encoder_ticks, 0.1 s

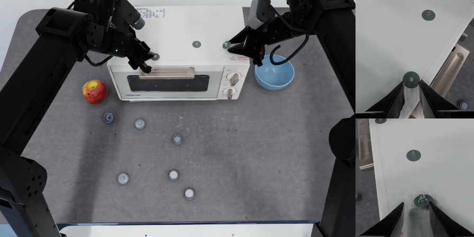R joints 8 123 123 -65 -44 -56, 478 -124 220, 20 73 -65, 96 -29 -3, 29. L joints -18 111 109 -53 23 30, 451 89 233, 37 -55 -75, -82 -57 1, 18. Camera 5 23 779, 44 0 -90, -2 -100 -1
2133,3449,3449,1311,1542,1412,29,1842,3307,3292,1448,2314,2395,18

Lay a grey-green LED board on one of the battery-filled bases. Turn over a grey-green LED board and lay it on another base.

2146,3446,3426,1363,1562,1446,30,1831,3323,3279,1477,2305,2386,17
